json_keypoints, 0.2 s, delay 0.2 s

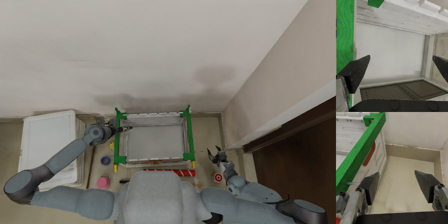R 310 -333 331, 78 26 -57, 31 -95 0, 60. L 427 233 351, 35 -40 -85, 12 -88 46, 94. Camera 65 -25 1568, 37 -1 -93, 0 -100 2
{"right": {"points": [216.3, -364.1, 398.8, 297.8, -295.5, 330.7, 322.4, -371.2, 330.5]}, "left": {"points": [385.0, 281.3, 453.2, 433.6, 183.2, 377.7, 420.0, 283.7, 324.9]}}

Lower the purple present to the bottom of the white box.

{"right": {"points": [216.2, -364.0, 398.8, 297.7, -295.1, 330.7, 322.6, -371.7, 330.6]}, "left": {"points": [389.1, 336.7, 442.8, 452.9, 248.3, 366.3, 417.6, 344.3, 312.9]}}
